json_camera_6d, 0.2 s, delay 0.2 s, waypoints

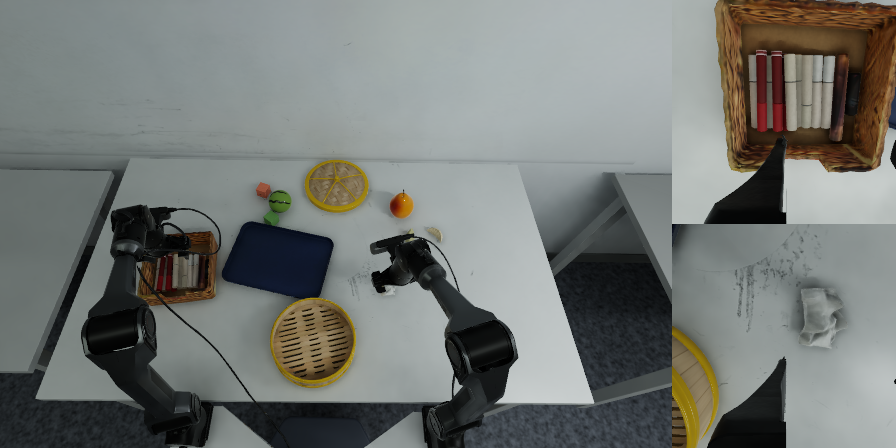R 156 156 1031, -5 42 90, 96 -24 17, 84. L -430 83 1000, -3 42 91, 99 -12 9, 80. Camera 1045, 2 -54 -84
{"right": {"position": [0.156, 0.156, 1.031], "rotation": [-0.291, -0.873, 0.392, 0.955, -0.243, 0.169], "gripper": 0.084}, "left": {"position": [-0.430, 0.083, 1.000], "rotation": [-0.146, -0.900, 0.411, 0.989, -0.119, 0.090], "gripper": 0.080}}

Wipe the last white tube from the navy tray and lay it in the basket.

{"right": {"position": [0.156, 0.149, 1.018], "rotation": [-0.291, -0.877, 0.382, 0.955, -0.242, 0.172], "gripper": 0.085}, "left": {"position": [-0.430, 0.083, 1.000], "rotation": [-0.149, -0.900, 0.410, 0.988, -0.121, 0.093], "gripper": 0.079}}
